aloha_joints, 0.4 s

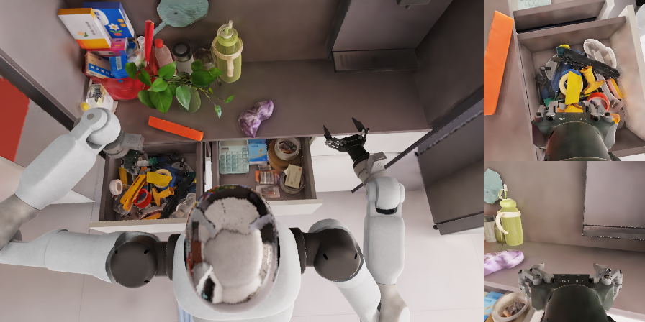R joints -104 58 71 132 42 -33 -21, 426 -360 102, 94 22 -27, 23 -97 0, 102. L joints 138 6 -100 -119 -9 28 86, 328 314 13, -2 -12 -99, -98 18 0, 51. Camera -42 -12 1036, 34 -1 -94, -5 -100 0
[2.413, 0.109, -1.745, -2.083, -0.155, 0.481, 1.500, 0.50, -1.817, 1.017, 1.237, 2.312, 0.726, -0.576, -0.375, 1.00]

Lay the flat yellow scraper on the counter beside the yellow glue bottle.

[2.420, 0.114, -1.728, -2.144, -0.082, 0.489, 1.509, 0.50, -1.817, 1.017, 1.237, 2.312, 0.726, -0.576, -0.375, 1.00]
